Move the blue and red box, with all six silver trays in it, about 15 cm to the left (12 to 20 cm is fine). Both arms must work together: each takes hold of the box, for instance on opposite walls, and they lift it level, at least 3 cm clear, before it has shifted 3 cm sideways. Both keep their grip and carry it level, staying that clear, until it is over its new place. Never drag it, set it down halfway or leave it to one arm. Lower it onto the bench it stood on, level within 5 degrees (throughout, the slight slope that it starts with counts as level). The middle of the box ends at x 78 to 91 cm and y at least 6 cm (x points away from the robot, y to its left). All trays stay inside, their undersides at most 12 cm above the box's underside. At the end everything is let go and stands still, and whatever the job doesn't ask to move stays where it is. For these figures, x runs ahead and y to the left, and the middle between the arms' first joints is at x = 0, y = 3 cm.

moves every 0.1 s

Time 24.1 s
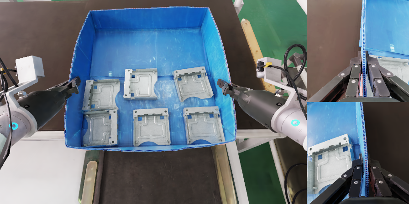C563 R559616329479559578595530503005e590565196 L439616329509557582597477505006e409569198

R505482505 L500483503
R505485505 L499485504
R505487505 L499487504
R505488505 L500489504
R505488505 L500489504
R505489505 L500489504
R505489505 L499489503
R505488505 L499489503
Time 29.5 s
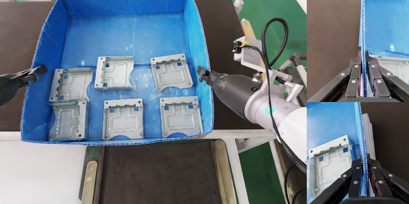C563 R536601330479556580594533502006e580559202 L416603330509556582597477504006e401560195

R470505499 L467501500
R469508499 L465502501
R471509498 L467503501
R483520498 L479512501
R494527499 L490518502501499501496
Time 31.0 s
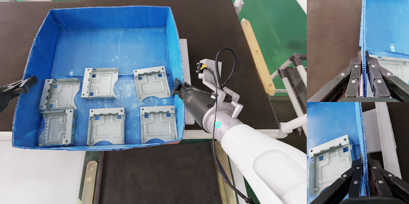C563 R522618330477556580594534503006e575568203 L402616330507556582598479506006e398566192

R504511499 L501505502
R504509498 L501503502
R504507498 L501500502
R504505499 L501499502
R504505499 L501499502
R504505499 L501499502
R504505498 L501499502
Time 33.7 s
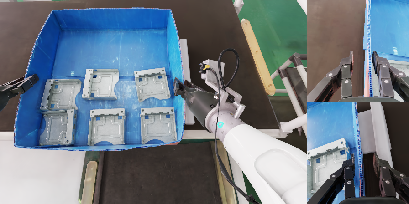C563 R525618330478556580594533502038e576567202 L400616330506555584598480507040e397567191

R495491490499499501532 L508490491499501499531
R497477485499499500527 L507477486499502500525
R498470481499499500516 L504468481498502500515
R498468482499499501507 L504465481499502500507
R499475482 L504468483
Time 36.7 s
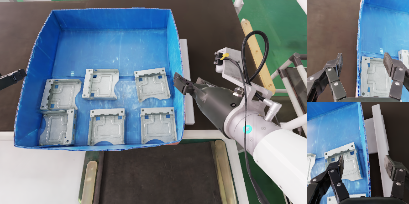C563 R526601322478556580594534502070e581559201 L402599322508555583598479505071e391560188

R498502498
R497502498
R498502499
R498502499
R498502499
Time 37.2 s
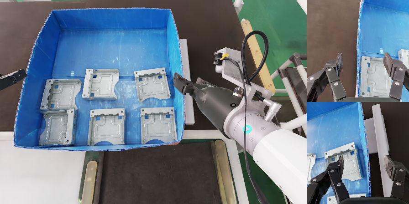C563 R526601322478556580594534502070e581559201 L402599322508555583598479505071e391560188

R498502499
R499502499
R499502499
R499501499
hold
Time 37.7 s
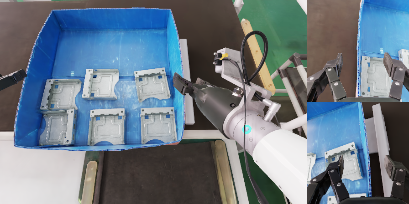C563 R526601322477556580594534502070e581559201 L402599322508556583598479505071e391560188

hold
hold
hold
hold
hold
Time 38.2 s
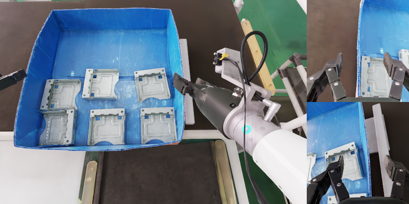C563 R526602322477556580594534502070e581559201 L402599322508556583598479505071e391560188

done
